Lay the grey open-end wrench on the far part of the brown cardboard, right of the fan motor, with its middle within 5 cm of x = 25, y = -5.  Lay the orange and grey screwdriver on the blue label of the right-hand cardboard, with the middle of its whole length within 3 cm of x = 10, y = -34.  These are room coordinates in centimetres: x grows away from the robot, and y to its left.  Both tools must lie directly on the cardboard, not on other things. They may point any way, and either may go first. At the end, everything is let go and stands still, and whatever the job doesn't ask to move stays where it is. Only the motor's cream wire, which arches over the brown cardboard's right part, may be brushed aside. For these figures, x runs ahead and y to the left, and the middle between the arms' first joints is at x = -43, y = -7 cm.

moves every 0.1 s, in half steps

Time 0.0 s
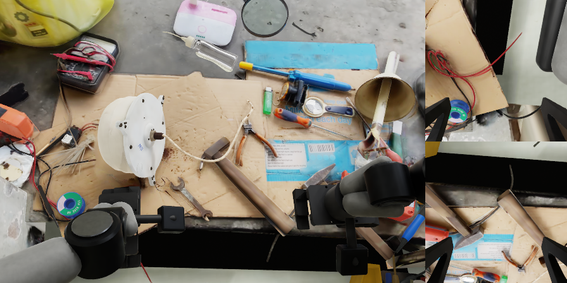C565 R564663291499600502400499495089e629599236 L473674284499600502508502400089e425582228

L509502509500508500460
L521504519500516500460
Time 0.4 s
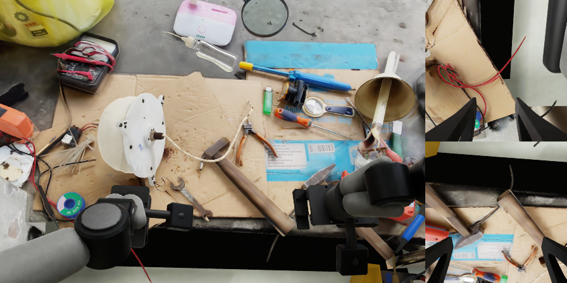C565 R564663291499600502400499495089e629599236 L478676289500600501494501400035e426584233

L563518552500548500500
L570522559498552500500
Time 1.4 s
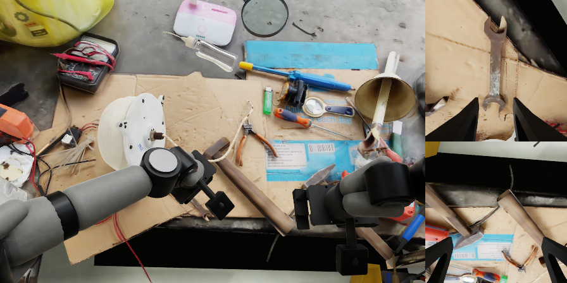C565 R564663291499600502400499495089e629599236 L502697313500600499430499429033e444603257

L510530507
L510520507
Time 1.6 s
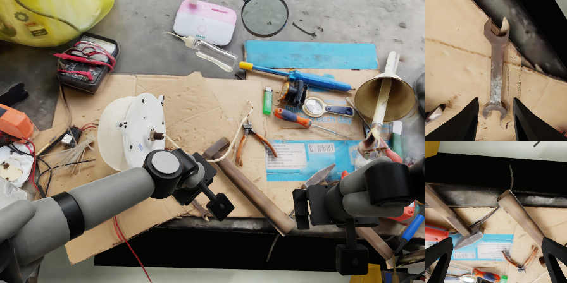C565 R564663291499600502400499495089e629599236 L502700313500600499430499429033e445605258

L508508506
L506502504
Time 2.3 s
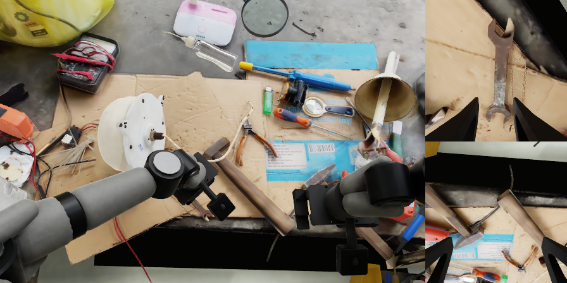C565 R564663291499600502400499495089e629599236 L503700314500600500429500429033e446605258

hold
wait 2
L498504498
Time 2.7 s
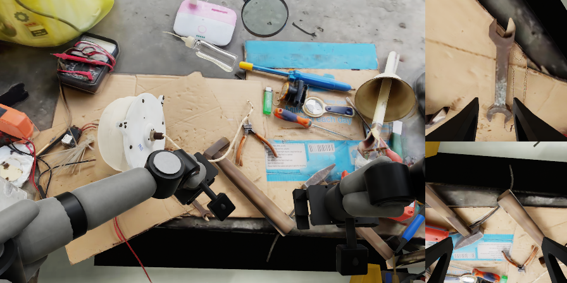C565 R564663291499600502400499495089e629599236 L503700314500600500429500430033e446605258

L498508496
L498510494498502500500
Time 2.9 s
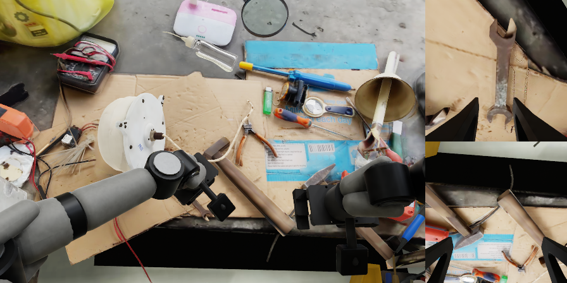C565 R564663291499600502400499495089e629599236 L503701314501600500429501430033e446606258

L498506496
L498508494
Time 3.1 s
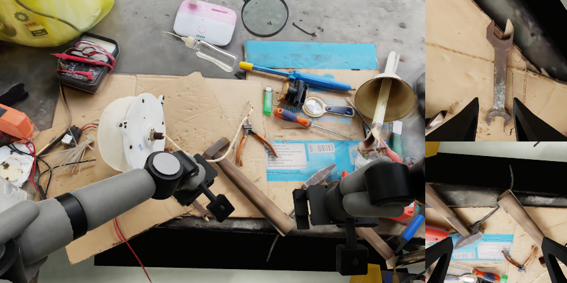C565 R564663291499600502400499495089e629599236 L503702313501600500428500430033e446606258

L499510492
L499512492
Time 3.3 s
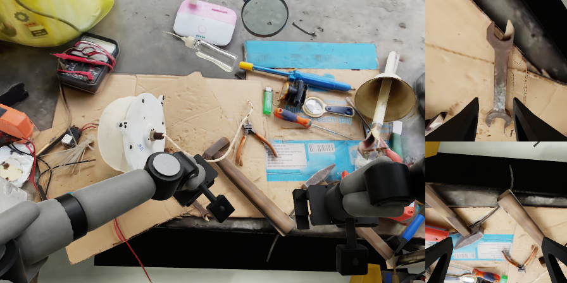C565 R564663291499600502400499495089e629599236 L503702313501600500428501430033e446606258

L499508492
L498508496
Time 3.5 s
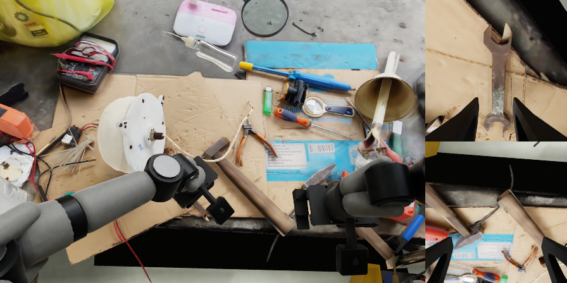C565 R564663291499600502400499495089e629599236 L503703313501600500428500430033e446607258

L498510498
L498510498
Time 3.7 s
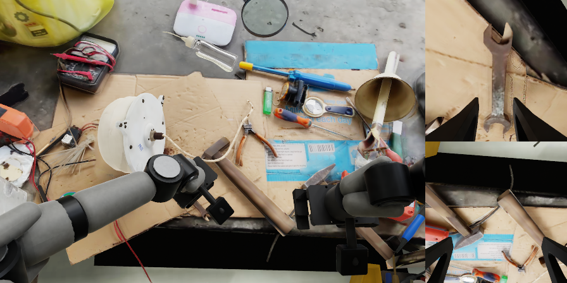C565 R564663291499600502400499495089e629599236 L503704313501600500428501430033e446607258

L498510498
L498512498
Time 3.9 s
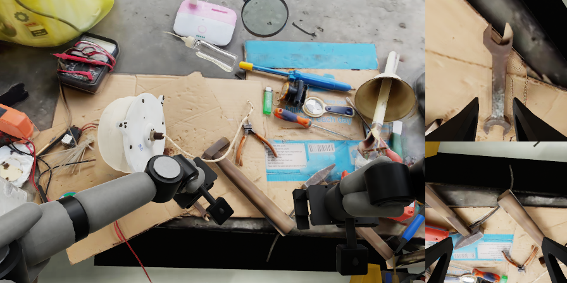C565 R564663291499600502400499495089e629599236 L503705313501600500428501430033e446608258

L498510498
L498510496
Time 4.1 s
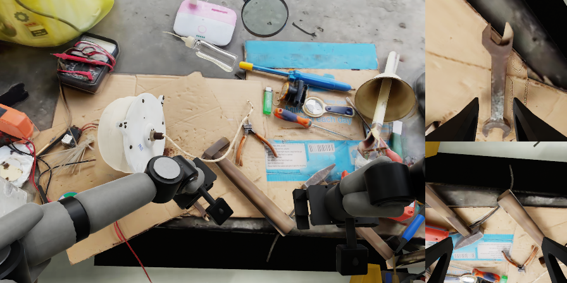C565 R564663291499600502400499495089e629599236 L503705313501600500429500430033e446608258

L500512498
L500510496
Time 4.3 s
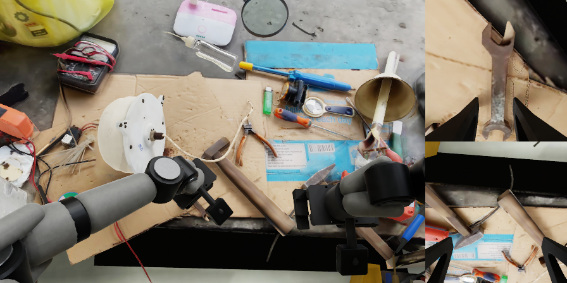C565 R564663291499600502400499495089e629599236 L503706313501600500429500430033e447609258

L500510496
L500512496
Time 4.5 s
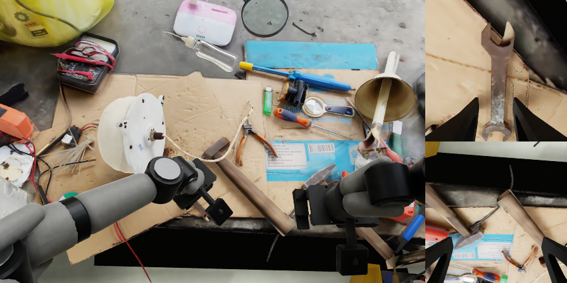C565 R564663291499600502400499495089e629599236 L503707313501600500428500430033e447609258

L500500500
hold
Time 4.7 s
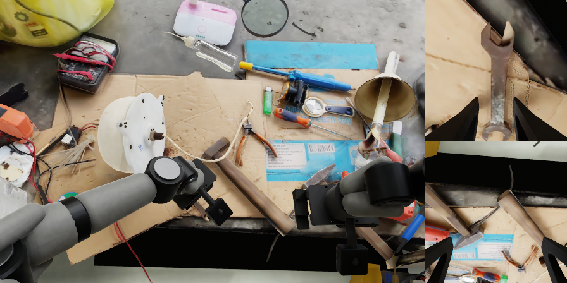C565 R564663291499600502400499495089e629599236 L503707313501600500428500430033e447609258

L498500498
L498498496
L498496496
L496498498
L496498498500500500467
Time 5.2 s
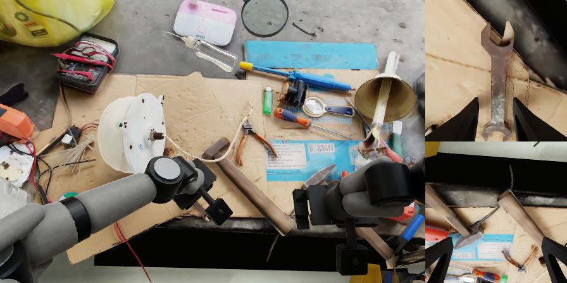C565 R564663291499600502400499495089e629599236 L503707313501600500428501430026e447609258

L498498498500500500467
L496500496500500500481
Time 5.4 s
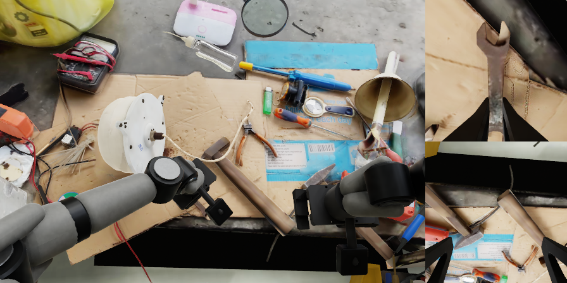C565 R564663291499600502400499495089e629599236 L503706313501600500428501430012e447609258

L496500496500500500489
L498500496500500500489
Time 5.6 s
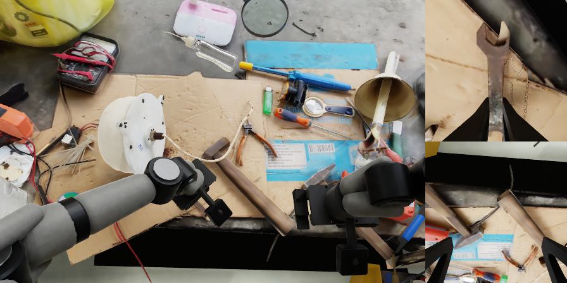C565 R564663291499600502400499495089e629599236 L502706313501600500428501430012e446609258

L498500498500500502489
L500490500
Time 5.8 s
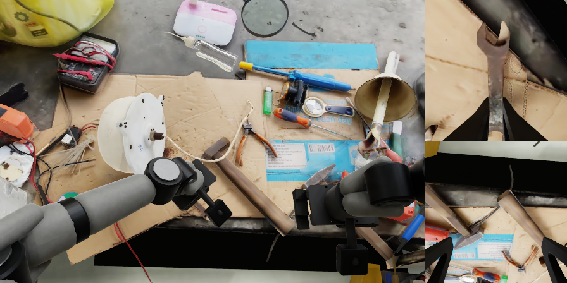C565 R564663291499600502400499495089e629599236 L502706312501600500428501431012e446608258

L502478500
L510452507
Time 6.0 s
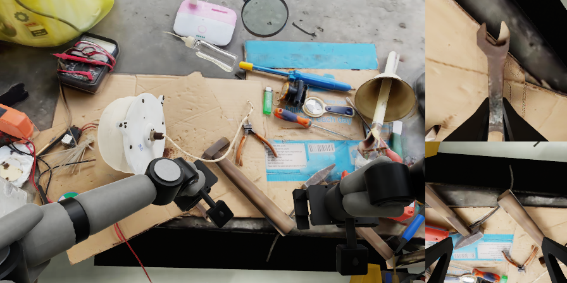C565 R564663291499600502400499495089e629599236 L503704312501600500427501431012e446607258

L511436509
L519428513
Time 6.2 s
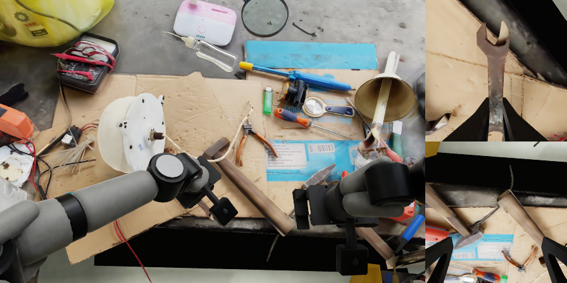C565 R564663291499600502400499495089e629599236 L505698312501600499427500431012e446604258

L523428515
L519444513
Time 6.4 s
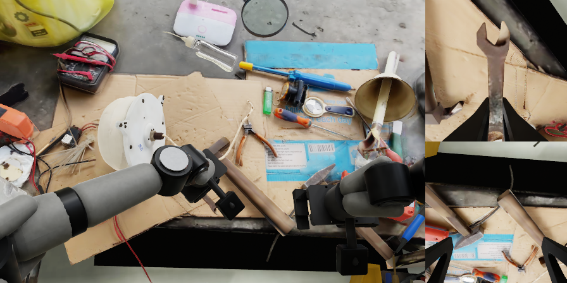C565 R564663291499600502400499495089e629599236 L507692313501600500427501431012e446601259

L515458509
L508478503
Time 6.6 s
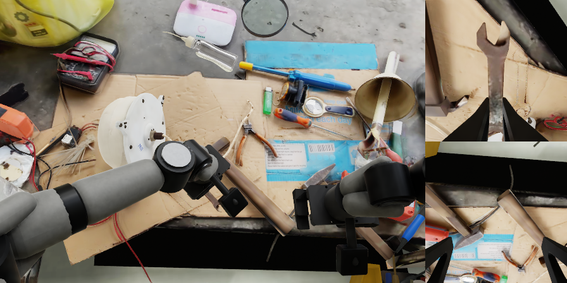C565 R564663291499600502400499495089e629599236 L508689313501600500428500431012e446600259

L506488502
L502494504
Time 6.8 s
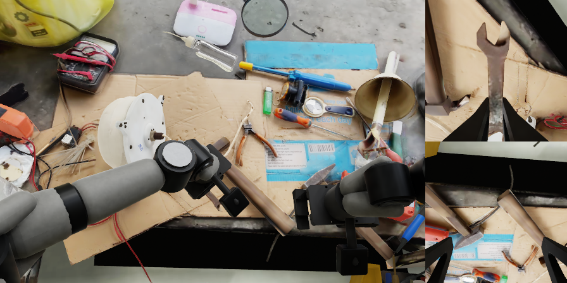C565 R564663291499600502400499495089e629599236 L508689313501600500428500431012e446600259

L500494504
L502494504
L502494504
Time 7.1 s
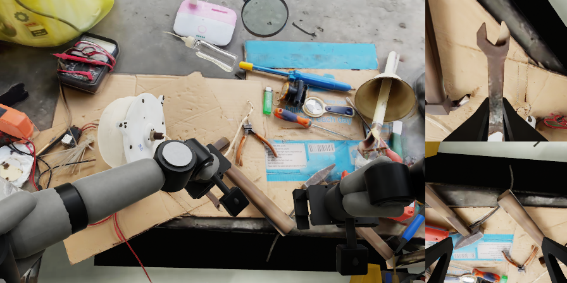C565 R564663291499600502400499495089e629599236 L508689314500600500428500431012e446600259

L502496502
hold
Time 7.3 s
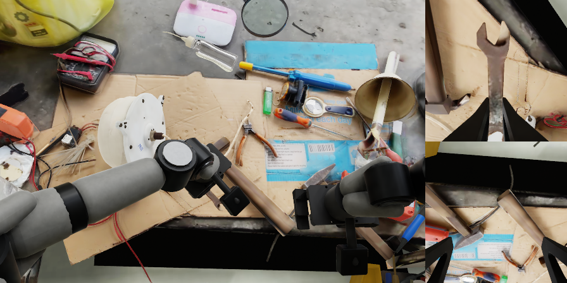C565 R564663291499600502400499495089e629599236 L509688314500600500428500431012e446599259

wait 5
L499484516504492496490
L500470532510484495490
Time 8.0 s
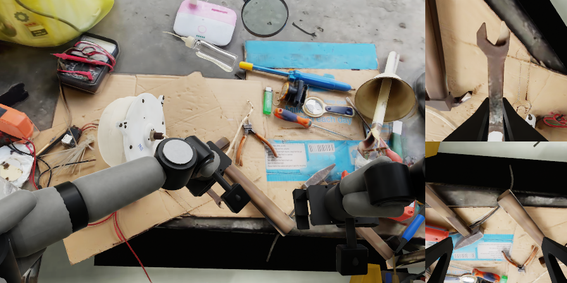C565 R564663291499600502400499495089e629599236 L509687315501600501431502428012e446599259

L500456562519474491490
L499452584525466488490
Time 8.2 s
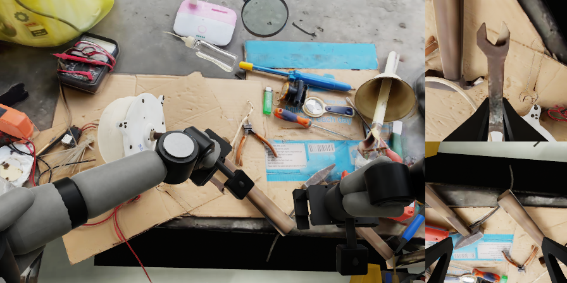C565 R564663291499600502400499495089e629599236 L509681322504600508439509421012e446598259

L495462610531460486490
L494476622531456486490
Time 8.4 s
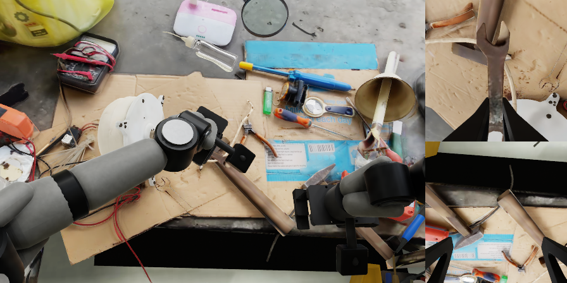C565 R564663291499600502400499495089e629599236 L508676335506598520453521414012e448599261

L498496626531456484490
L502512622531458484490
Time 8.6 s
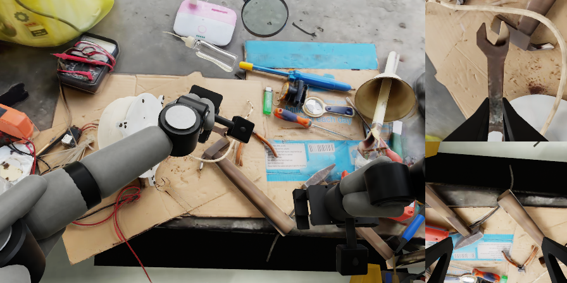C565 R564663291499600502400499495089e629599236 L507675348507594532469533411012e452603264

L503540616529460486490
L505558609529462488490
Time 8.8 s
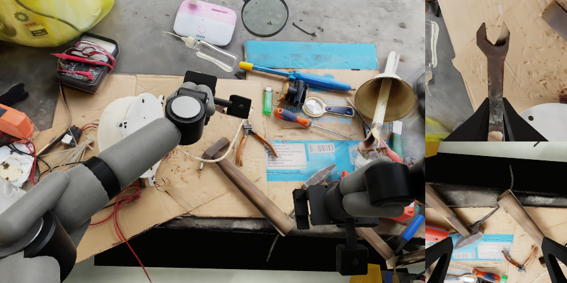C565 R564663291499600502400499495089e629599236 L506678361506590543485544411012e459610267

L509580577519476491490
L513590549508490495490
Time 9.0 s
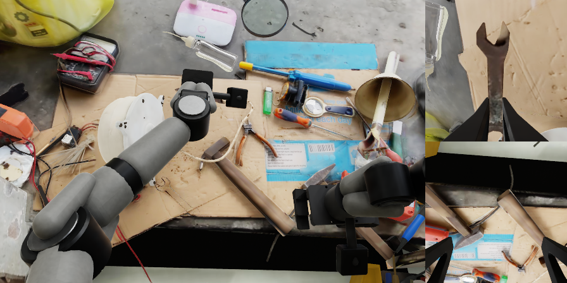C565 R564663291499600502400499495089e629599236 L505686369504588548494548413012e467616269

L514582529
L515570519
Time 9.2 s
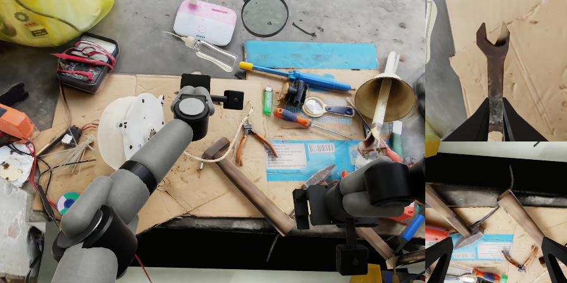C565 R564663291499600502400499495089e629599236 L505694372503587548496549413012e474619270

L515554511
L516542503
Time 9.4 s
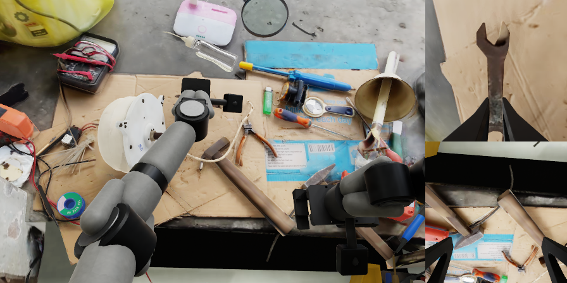C565 R564663291499600502400499495089e629599236 L505699373504587548496548413012e480620271

L512530503
L512522501
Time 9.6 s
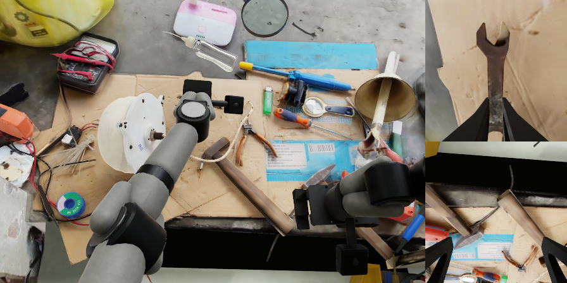C565 R564663291499600502400499495089e629599236 L506701373504587549495549413012e483620271

L508516501
L506510500
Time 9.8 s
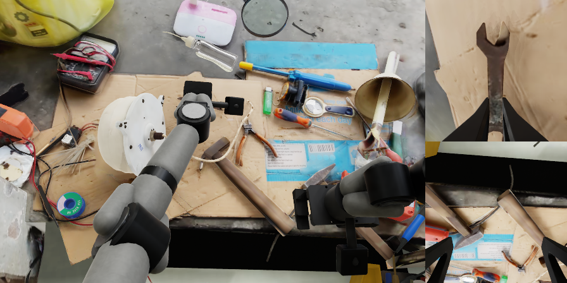C565 R564663291499600502400499495089e629599236 L506702373504587548495549413012e484621271

L506504502504502500517
L506502504504502500517
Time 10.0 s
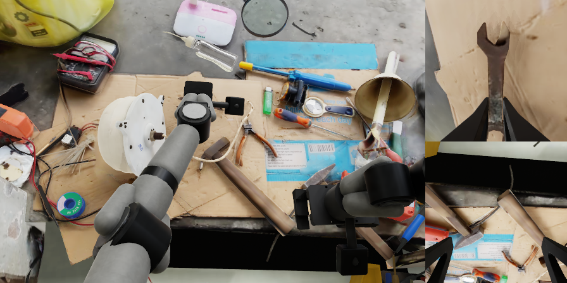C565 R564663291499600502400499495089e629599236 L507702374504587549496549413020e484621271

L504500506502502502514
L502502502
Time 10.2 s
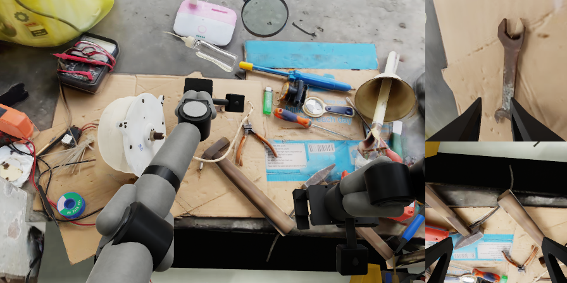C565 R564663291499600502400499495089e629599236 L506701375504586550496550414027e485621272

L504508494
L503510492
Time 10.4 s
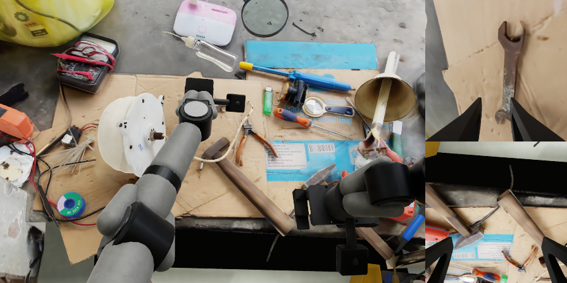C565 R564663291499600502400499495089e629599236 L507701375504586550495550414027e485621272

L500510494
L498510496
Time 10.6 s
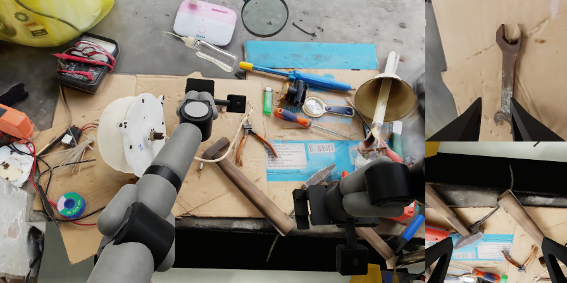C565 R564663291499600502400499495089e629599236 L507701375504586550495550414027e485621272

L498508496
L500508496
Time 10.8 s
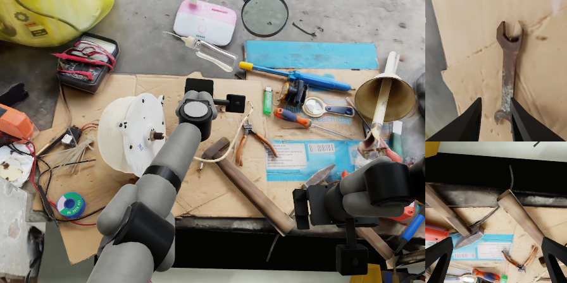C565 R564663291499600502400499495089e629599236 L507701375504586550495550414027e485621272

L500506496
L500506496
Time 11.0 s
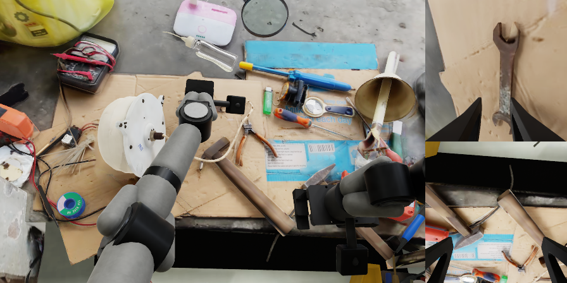C565 R564663291499600502400499495089e629599236 L507702374504587550494550414027e485621272

hold
hold
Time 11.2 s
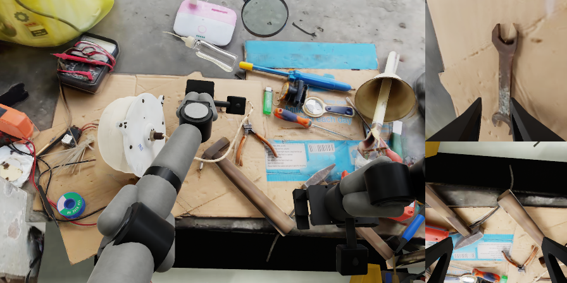C565 R564663291499600502400499495089e629599236 L507702374504587550494550414027e485621272

hold
R501502512500510502460 L498494500
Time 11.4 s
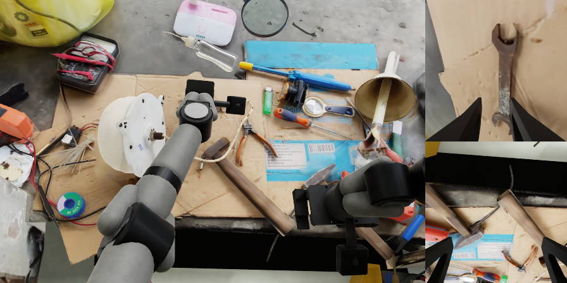C565 R564663291499600502400499496082e629599236 L508702374504587549494549413027e485621271

R503504522502518502460 L500486500
R507506543504534504464 L496466502
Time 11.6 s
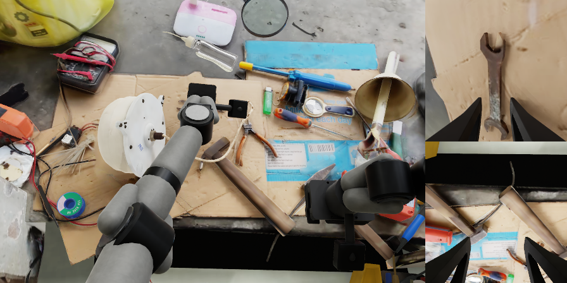C565 R564664294499600503400499505047e629599236 L509703372505588547494548412027e484620271

R507508555504544506485e496498506 L488442507
R510510571505556508500e493502512 L488414507502498500500
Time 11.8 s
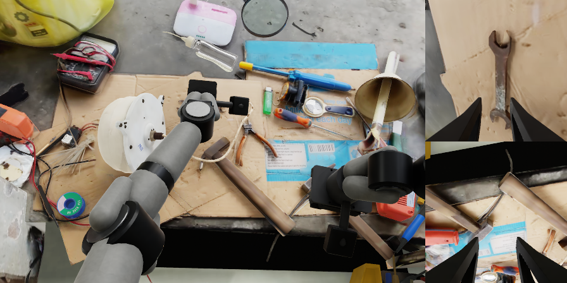C565 R566665300498600504403497523037e628600236 L509697372506588548494548412027e480617271

R507506579505562508500 L486404501498498502500
R507506583505564508500 L479394489492496503500
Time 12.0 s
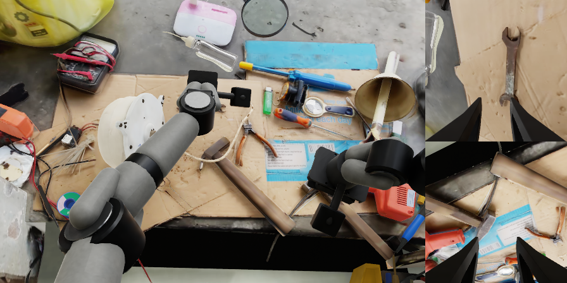C565 R566666308496600507411493545037e628602238 L508688371505589545494546411027e474613271

R507508579505562508500 L482390475488496503500
R507510577505562508500e484530525 L481398453486498503500
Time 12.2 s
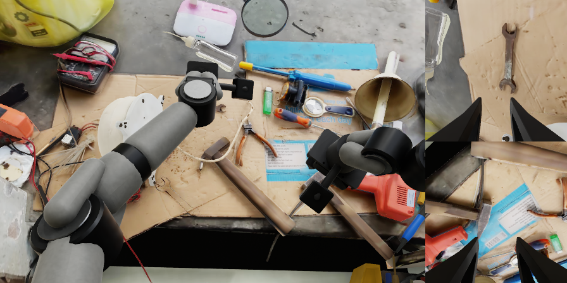C565 R568667317495599510424490564037e626606240 L508678367505591540494541409027e468607270

R507512577505562508500e480530529 L480410435486498503500
R505508580507562508500 L475438416486496503500
